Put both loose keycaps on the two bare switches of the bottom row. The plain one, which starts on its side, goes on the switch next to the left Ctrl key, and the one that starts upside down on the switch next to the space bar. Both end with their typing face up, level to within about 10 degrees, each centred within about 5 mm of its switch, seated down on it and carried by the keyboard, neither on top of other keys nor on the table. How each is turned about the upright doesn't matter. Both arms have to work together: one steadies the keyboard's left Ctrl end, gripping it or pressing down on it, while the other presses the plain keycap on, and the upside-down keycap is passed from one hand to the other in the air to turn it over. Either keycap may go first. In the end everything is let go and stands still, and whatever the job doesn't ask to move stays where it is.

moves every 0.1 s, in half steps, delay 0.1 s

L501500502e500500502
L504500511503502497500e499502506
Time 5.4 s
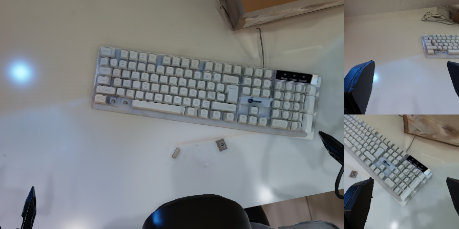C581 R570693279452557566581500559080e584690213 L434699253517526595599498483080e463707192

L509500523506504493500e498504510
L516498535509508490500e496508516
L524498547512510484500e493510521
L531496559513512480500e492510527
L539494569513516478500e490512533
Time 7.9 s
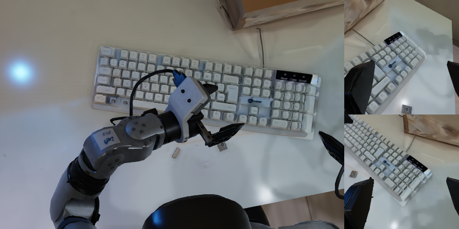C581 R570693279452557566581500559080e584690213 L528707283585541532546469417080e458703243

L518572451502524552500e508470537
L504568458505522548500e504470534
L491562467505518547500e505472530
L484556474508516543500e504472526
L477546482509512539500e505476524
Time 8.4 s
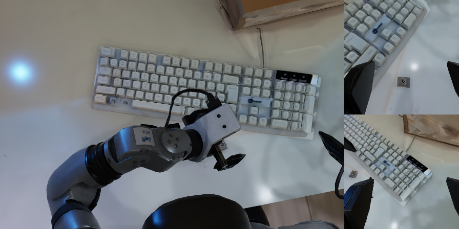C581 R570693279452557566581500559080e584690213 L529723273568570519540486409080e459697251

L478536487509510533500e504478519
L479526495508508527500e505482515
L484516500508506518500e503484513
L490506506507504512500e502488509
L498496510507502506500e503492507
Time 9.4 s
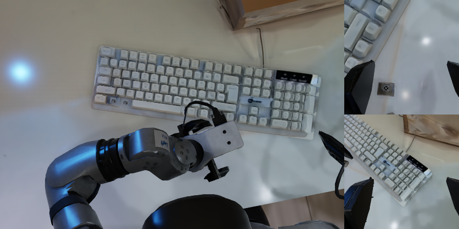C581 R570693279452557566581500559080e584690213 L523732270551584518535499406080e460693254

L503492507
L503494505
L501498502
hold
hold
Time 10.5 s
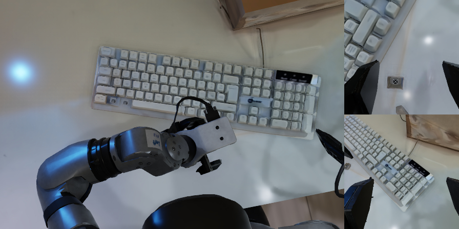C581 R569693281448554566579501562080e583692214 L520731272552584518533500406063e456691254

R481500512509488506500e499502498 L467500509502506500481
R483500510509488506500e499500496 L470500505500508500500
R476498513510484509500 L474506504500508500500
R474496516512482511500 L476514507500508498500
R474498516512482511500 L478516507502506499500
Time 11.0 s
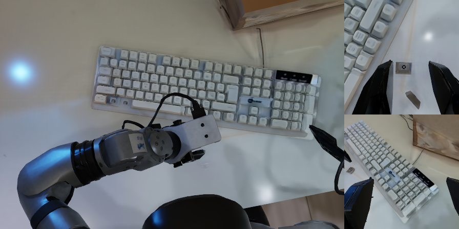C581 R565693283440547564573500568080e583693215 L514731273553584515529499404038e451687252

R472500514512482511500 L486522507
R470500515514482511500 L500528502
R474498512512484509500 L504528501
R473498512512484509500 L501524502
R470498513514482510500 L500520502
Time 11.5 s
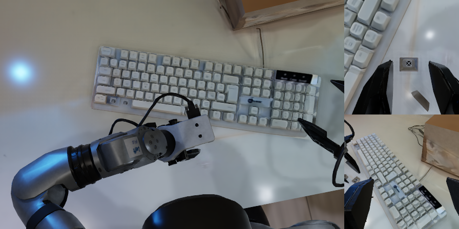C581 R560692287429536560564499577080e581696218 L512735274554583515527500404038e449688250

R473498512512484509500e498506510 L500516500
R471498512514484510500e498504510 L500516500
R467494511516482512500 L500516500
R469492511516484512500 L500516500
R469492509516484512500 L498510500
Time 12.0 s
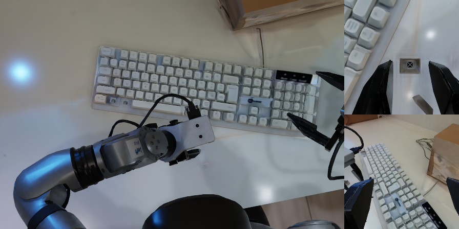C581 R555692290420525555556496583080e579698221 L513738274554583515527500404038e449689250

R467492509518484512500 L498506500
R470494507516484512500 L498504500
R468494507516484512500 L498504500498500501474
R468494507516484512500e493506513 L498504500498500501474
R468492505516486512500e496504509 L498504500500500502485
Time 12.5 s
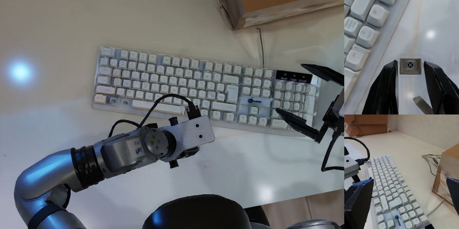C581 R549692292414512549548492587080e576702224 L513739274554583515527500404024e449689249

R469490503516486512500 L498502500500500502492
R470488503518488512500 L498502500500500502492
R470488503516488512500 L498502500500500500492
R475490500514490510500
R484492500509492504500
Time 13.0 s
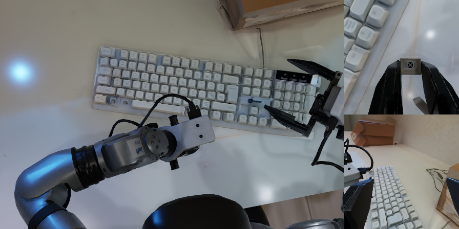C581 R544691293410500543543487589080e574703227 L513739274554583515527500404021e449689250

R488494497506494501500e504498501
R492494498e511492498 L498496500
R493490496 L498490500
R494490499 L499486498
R495490497 L500482500
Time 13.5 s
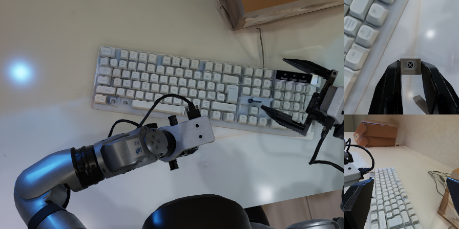C581 R543692293409499541541486590080e574703227 L512739273553583514527499404021e449689250

R495492497 L505478503
R494494499 L507478504
R496496499 L505482503
Re511492496 L505482503
Re512490495 L505480503
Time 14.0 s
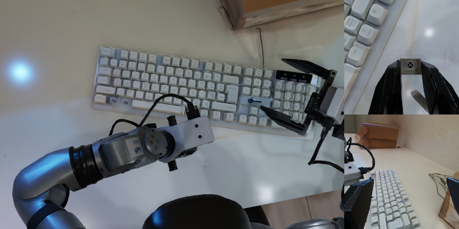C581 R542691293409498541540485590080e575703227 L512737273553584514527499404021e449688250

L505480503
L505480503
R504502501 L505480505
L505480505
L505480505
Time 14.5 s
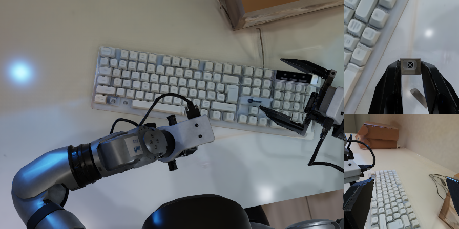C581 R542690293408498540540484590080e576702227 L512735273553584514527499404021e449687250

L505480503
L505480503
L505484503
L505488503
L505490505
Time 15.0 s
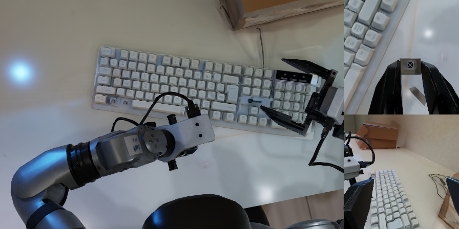C581 R542690293409498540540484590080e576702227 L512733273553584514527499404021e449686251

L505490505
L505490505
L505492503
L504494501
hold
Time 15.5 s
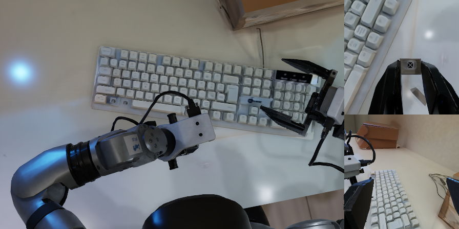C581 R542690293409498540540485590080e576702227 L512732274553583514527499404021e449686251

hold
hold
hold
R488500499507498506494 L501494504494498492490
R476498498514494510494 L500486508489496485490
R468498497518492512486 L500480510484494480490
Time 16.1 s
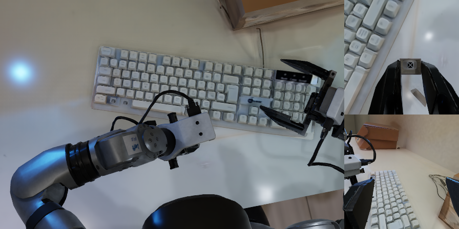C581 R542690293408495540540484590077e575703227 L512731274555582514528498404021e448686251

R464500496520490511489 L502480511483494477490
R464500496520490513493 L502480509481496477490
R472500497515492508500 L501486506486496482490
R472502495513492507489e489506510 L500484508488496483490
R466500494516490510490e489506512 L503482507486496480490
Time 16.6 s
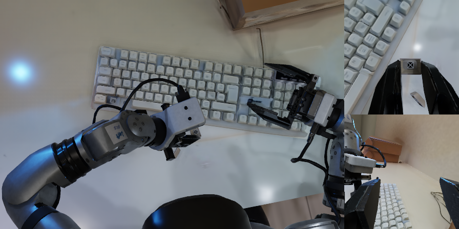C581 R536690292407483533537475590063e569706229 L513727276566574508529483406021e446685249

R460496495519488515494 L502480511483494477490
R470494495516492512500 L501486506486494482490
R471498493514492510489 L498484508486494482490
R467498492516490510489 L498482508484496480490
R460498495520488513493 L500478510483494477490
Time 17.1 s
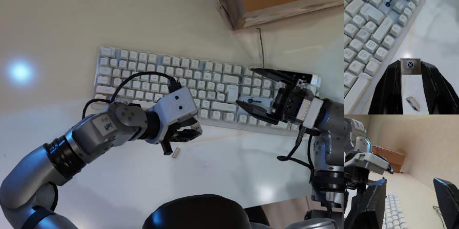C581 R530689291408472526535468588049e566708232 L513724277576565503529470409021e445685248

R468500495515490508500e492502519 L500484508488496483490
R468502495515492508489e493500519 L500484508488496483490
R467498492516490510490 L498482510484494480490
R461496493519488517494 L500478510481494477490
R469498493514490510500 L501482506486496482490
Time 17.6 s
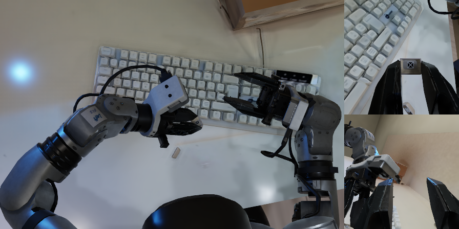C581 R524689290409462517532460586036e563709236 L514720279584555499527457414021e445686247

R481500495507494506500 L500478508485494478490
R489500495e515494508 L501472513480492473490
R489496495e519492507 L501476513483494475490
R491496496 L501474513482494473490
R491496496 L499470512478494470490
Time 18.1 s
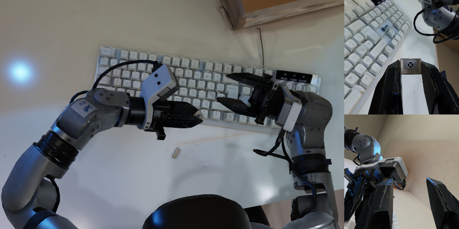C581 R522689290410459513532457585036e562708239 L514715281591541498523443421021e445687247

R494500499 L500474510481494475490
R496500499 L499472512481494475490
Re517492506 L499470512478494470490
Re519492505 L500476510481494475490
L497474512481494475490
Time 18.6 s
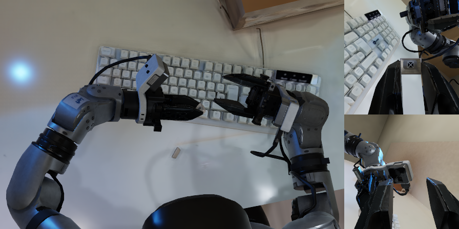C581 R521689290410459512531457585036e563708239 L515710284597522497514430430021e447688248

L497470512478494472490
L500476510481494475490
L498476510481494475490
L498474510481494475490
L500472510481496475490
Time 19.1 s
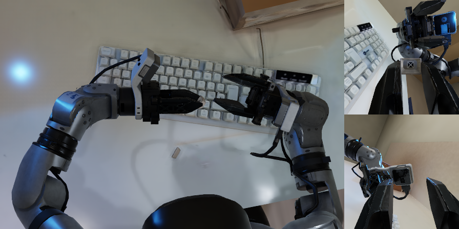C581 R521689290410458512531458585036e564707239 L515705286600506500505420440021e448690248

Re513494505 L498474510481496475490
Re513492505 L498478508483496475490
L498478508485496478490
L499480506486496480490
L499480506486496482490
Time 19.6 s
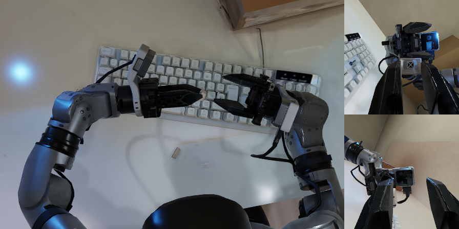C581 R521689290410458512531458585036e565707240 L515700289599490504494414450021e450692248

L499482506488498483490
L499484506487498485490
L499486506489498485490
L497484503491498486490
L499486504491498488490
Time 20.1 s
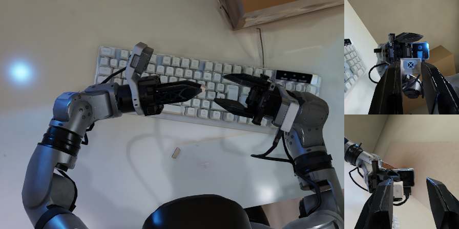C581 R521689290410458512531458585036e566707240 L515697290598481508486411456021e451693248

L498488501492500490490e511516496
L500490502492500490490e513518497
Re509494504 L497492503492498490490
Re511494505 L497492505492498492490
L499490504490498489490
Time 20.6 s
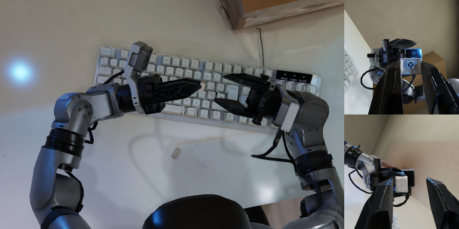C581 R521689290410459512531457585036e566706240 L515695291596474510480411460021e453695248

L500488502491498488490
L500488502491498488490
L501488502491500488490
L501490502494500490490
L500494500496502493490e511512498
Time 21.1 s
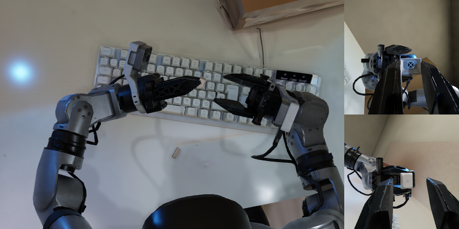C581 R521689290410458512531458585036e567706240 L515693292594468514475410464021e454696247

L500496498e509510496
hold
L497500495
L499500494
L501500494
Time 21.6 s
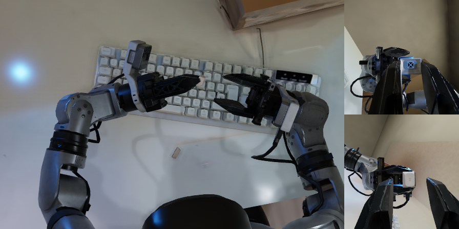C581 R521689290410458512531458585036e567706240 L514692293593467515473410465021e455698247

L503498497
hold
hold
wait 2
R496498501
R491498504
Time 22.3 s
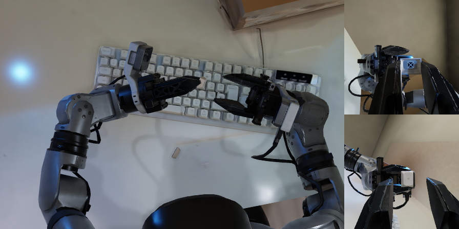C581 R521689290410458512531458585036e567706240 L515692292593466514472410466021e455698247

R489500504
R487502503500500498495
R487502503498500500495
R487502503
R485502501
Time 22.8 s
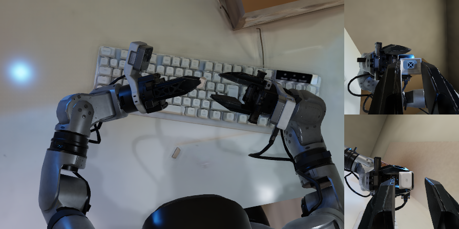C581 R520689291410458513532457585031e566706241 L515692292593466514472410466021e455698247

R485502501
R489502502
R489502502
R489502502
R487504503
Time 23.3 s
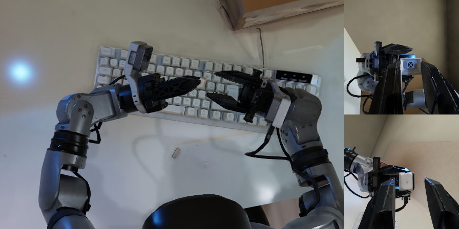C581 R518689291410458513532458585031e565706242 L515692292593466514472410466021e455698247

R487504503
R487504503
R487502501
R487502501
R490502500
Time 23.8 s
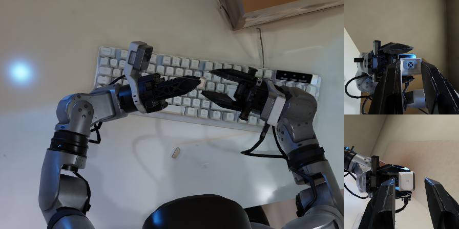C581 R516689292410458513532458585031e564706243 L515692292593466514472410466021e455698247

R494502501
R496502499500498500477
R496502499500498500477
R497500497500498500487
hold
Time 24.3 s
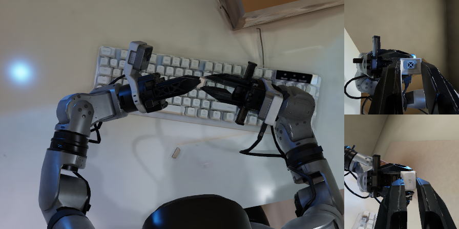C581 R515690292410459512531457585013e564706243 L515692292593466514472410466021e455698247

hold
hold
hold
hold
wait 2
L500502498500500502514
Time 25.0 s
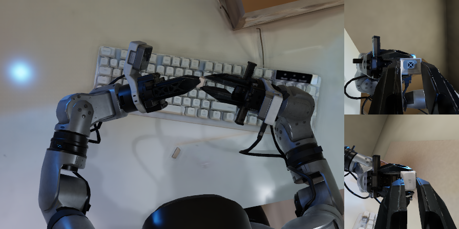C581 R515689292410459512531458585013e564706243 L515692292593466514472410466021e455698247

L500502500500500502514
L500500500500500500511
hold
hold
hold
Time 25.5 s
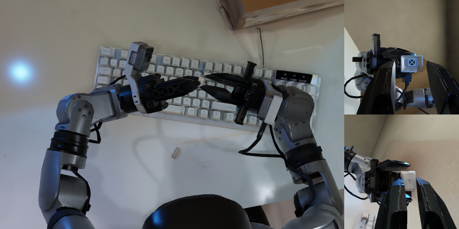C581 R515689293410458513531458585013e564706243 L515692292593466513472410466034e455698247

hold
hold
hold
L490504500
L480508499
L472514495505502505500
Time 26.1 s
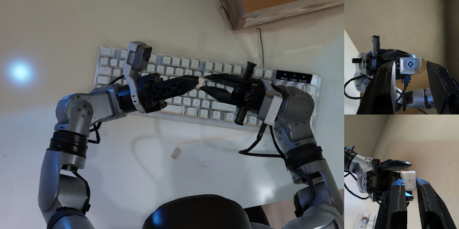C581 R515689292410458512531458585013e564706243 L514692292593465514472410466034e455697247

L471516491508504508500
L472516489510506509500
L476514490509506506500
L479516485514508510500
L480516481522512513500
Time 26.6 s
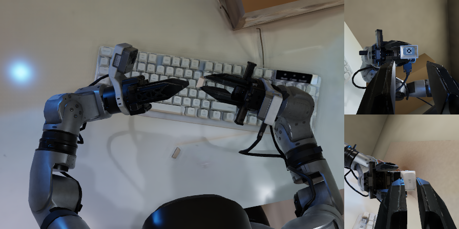C581 R515689292410458512531458585013e564706243 L508695290594468509473412462034e452695247

L482518479523512514500
R496504499494498499490 L482518479525514514500
R494506499488496497490 L481520477525514514500
R492506498486494497504 L480518481525512516500
R484508500482492496500 L482518481522510513500
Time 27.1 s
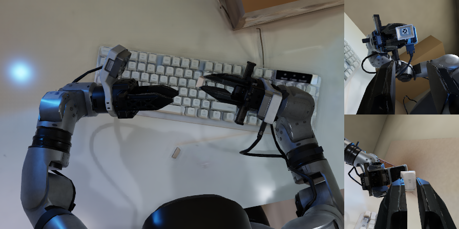C581 R515690292409460512529460587013e564706243 L503698286597475495476418449034e450692248

R474510504480492497490 L483514484520510513500
R468512505478492497490 L486514482520510511500
R466512504478492497504 L485512484520510513500
R465512502479490495500 L485512484520510511500
R464512504479490495490 L485514484520510513500
